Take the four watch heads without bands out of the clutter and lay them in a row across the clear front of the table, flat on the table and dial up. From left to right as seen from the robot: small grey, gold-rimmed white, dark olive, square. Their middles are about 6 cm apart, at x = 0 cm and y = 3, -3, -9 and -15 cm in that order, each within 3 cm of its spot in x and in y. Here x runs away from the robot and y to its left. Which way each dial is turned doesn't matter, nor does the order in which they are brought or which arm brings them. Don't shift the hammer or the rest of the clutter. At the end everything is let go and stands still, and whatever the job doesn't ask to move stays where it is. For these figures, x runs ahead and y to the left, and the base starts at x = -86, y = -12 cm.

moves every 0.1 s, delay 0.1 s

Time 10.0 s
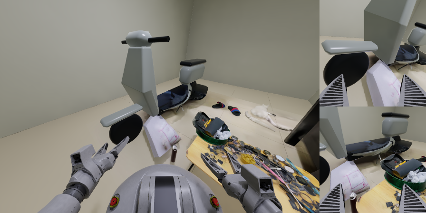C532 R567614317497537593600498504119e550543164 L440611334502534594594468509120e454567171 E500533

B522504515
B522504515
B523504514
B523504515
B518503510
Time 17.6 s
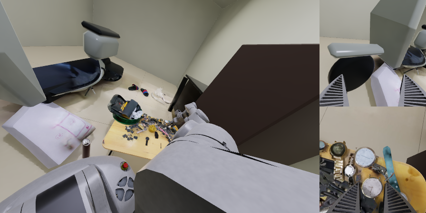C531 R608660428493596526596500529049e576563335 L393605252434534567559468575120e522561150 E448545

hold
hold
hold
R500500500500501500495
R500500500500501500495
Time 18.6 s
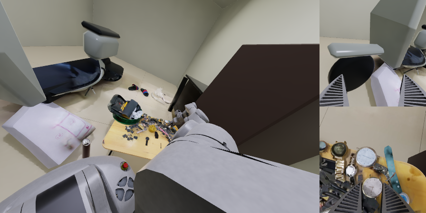C531 R607660428492596525596501528040e576563335 L393605252434534567559468575120e522561150 E448545

R502500500500500499495e503501497
R501499499500500500507
R501497499
R501494500
R500492501
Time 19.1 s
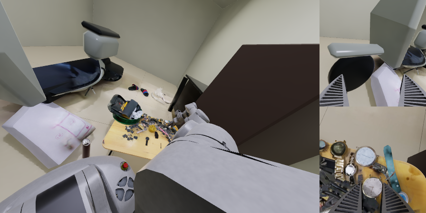C531 R608660427492596525596500529040e577562335 L393605252434534567559468575120e522561150 E448545

R499488501
R499486500
R501483499
R502481499
R502488499e504499498
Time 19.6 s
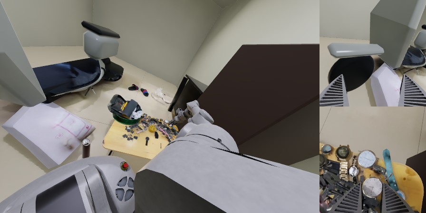C531 R608653428492596526596501528040e580560334 L393605252434534567559468575120e522561150 E448545

R500495500e500502499
R495501500
R496499501
R497498501
R498498502
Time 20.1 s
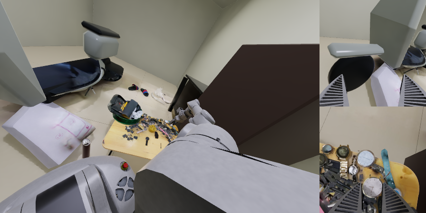C531 R608652427492596525596500529040e581560333 L393605252434534567559468575120e522561150 E448545

hold
hold
hold
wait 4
R497496497500498500500
R495491494500496500500
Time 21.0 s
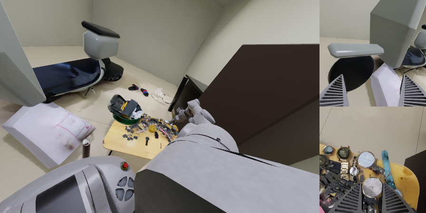C531 R607650428491596526596501529040e582559333 L393605252434534567559468575120e522561150 E448545

R495487485498493499500
R493484479498490499500
R488483469498487499500
R489488459497486498500
R486495451496486499500
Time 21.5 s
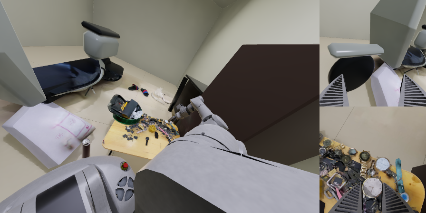C531 R598639423484595526589503545040e593556323 L393605252434534567559468575120e521561150 E448545

R482497448497486500500
R479498446499486500500
R478498445500486500500
R477499445500487500500
R477499446500488500500e522491459
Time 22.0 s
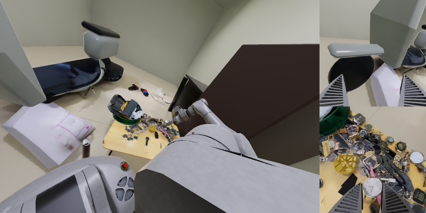C531 R584636399477595519574505567040e607557304 L393605252434534567559468575120e521561150 E448545

R476500447500488500500e520489461
R477502447500488499500
R474503449501489499500
R473504450501489500500
R473509450500490499500
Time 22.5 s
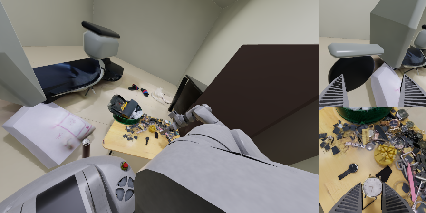C531 R569636373472595515558504581040e615555285 L393605252434534567559468575120e521561150 E448545

R472513450500490498500
R473520453500491498500e504495475
R476525456501492497500e503495478
R481527463501493497500
R484526470500494497500
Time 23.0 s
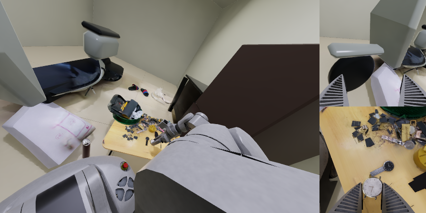C531 R554645350473596511544502590040e616555273 L393605252434534567559468575120e521561150 E448545

R491523483501496497500
R495521490501498498500
R499517498
R500513503
R502510505
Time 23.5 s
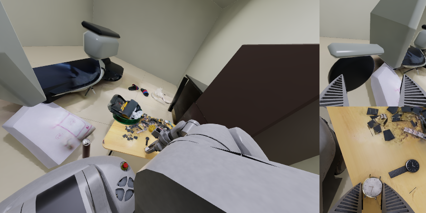C531 R550656342475596509539502592040e615557270 L393605252434534567559468575120e521561150 E448545

R502508504
R502506504e502496503
R501504503e502495504
R502502500
R503501500
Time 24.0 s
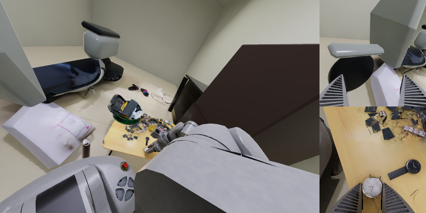C531 R550659343475596510539501592040e615557270 L393605252434534567559468575120e521561150 E448545

R503501500
R502501500
hold
hold
R501500500500500499514
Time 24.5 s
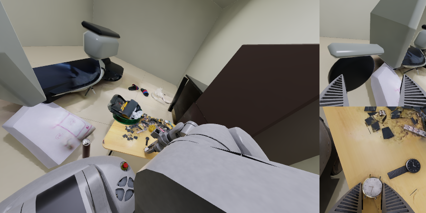C531 R550659343475596510540501592040e615556270 L393605252434534567559468575120e521561150 E448545

R501500500500500499509
hold
hold
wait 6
R500497500
R500493500
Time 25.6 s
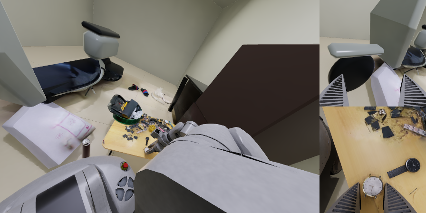C531 R550659343476596510539500592049e616556271 L393605252434534567559468575120e521561150 E448545

R501487501
R502485500
R501481507500501501513
R500478515500502502513
R499473529501503504508
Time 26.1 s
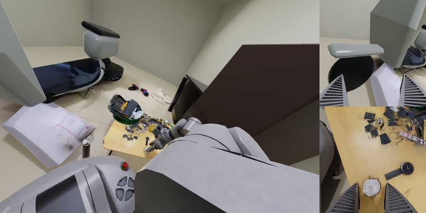C531 R549652345474596510540501592057e616555273 L393605252434534567559468575120e521561150 E448545

R497468542501504505500e500496526
R496471550502505505500e498497533
R495477553503505504500
R494483556503506504500
R493487558502506505500
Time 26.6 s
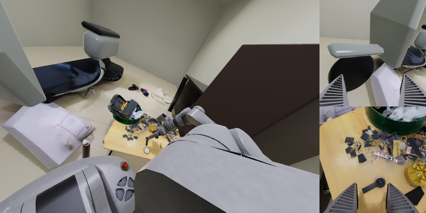C531 R548639366468594515547502588061e614555285 L393605252434534567559468575119e521561150 E448545

R493491560502506504500
R491494559502506503500e485500540
R490496559502507503500e483498541
R491499560502507502500
R490500561502508501500
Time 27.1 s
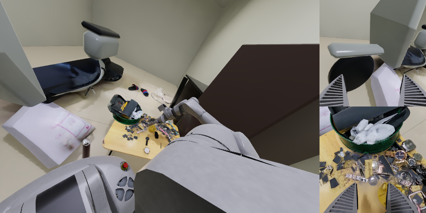C531 R545637393465591521557504582061e607557305 L393605252434534567559468575119e521561150 E448545

R489498562502508501500
R489498563502510500500
R489498564502511499500
R490497560502510499500
R491496558503510499500
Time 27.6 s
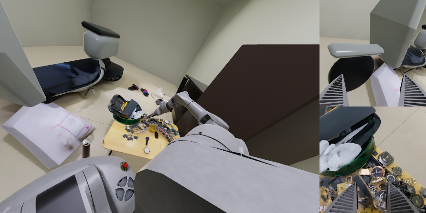C531 R541643419470592524570504571061e593556324 L393605252434534567559468575119e521561150 E448545

R492497549502508499500
R491492546502507500500
R489491543502506500500e461515526
R482494539500506501500e451525526
R474502528496505500500e440524528
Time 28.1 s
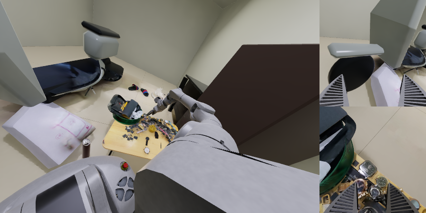C531 R543649434479594526578500563061e579553337 L393605252434534567559468575119e522561150 E448545

R468504523495504500500e432516530
R466500518495504499500e432506527
R466497513495503498500e438497523
R475496508497502498500
R481492508499502499500
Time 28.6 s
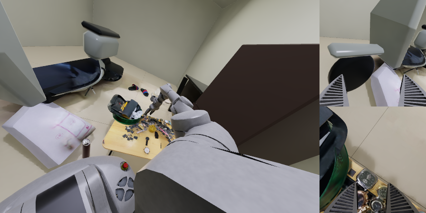C531 R537654439487598517581500558061e554559347 L393605252434534567559468575119e522561150 E448545

R492498502
R495499501
hold
hold
hold
